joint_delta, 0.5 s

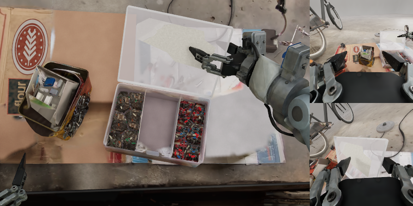R joints -37 58 0 67 51 -25 -20, 673 -169 147, 68 54 -50, 40 -84 -36, 83. L joints 103 -73 -33 -127 -13 14 0, 413 221 255, 94 -13 -31, -14 -99 -2, 101. Camera 292 2 849, 33 -8 -94, -1 -100 8

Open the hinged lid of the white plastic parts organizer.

R499543507416609485556499
